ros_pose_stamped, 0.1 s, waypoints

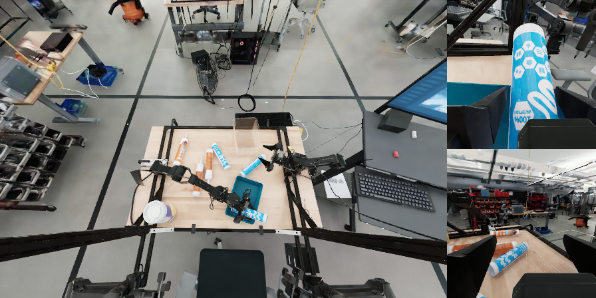R 62 -222 220, 40 91 11, 92 -40 2, 80. L -276 -164 80, -46 -84 -29, -88 42 20, 59. Camera -296 -1 1031, 42 1 -91, 1 -100 -1
right_pose: {position: {x: 0.0619, y: -0.2221, z: 0.2203}, orientation: {x: -0.556, y: -0.370, z: -0.626, w: 0.402}}
right_gripper: {position: 0.0798}
left_pose: {position: {x: -0.2763, y: -0.1638, z: 0.0804}, orientation: {x: 0.479, y: -0.644, z: 0.246, w: 0.543}}
left_gripper: {position: 0.0592}

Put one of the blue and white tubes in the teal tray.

right_pose: {position: {x: 0.0619, y: -0.2201, z: 0.2183}, orientation: {x: -0.559, y: -0.389, z: -0.622, w: 0.387}}
right_gripper: {position: 0.0678}
left_pose: {position: {x: -0.2744, y: -0.1597, z: 0.0824}, orientation: {x: 0.479, y: -0.644, z: 0.246, w: 0.543}}
left_gripper: {position: 0.0604}
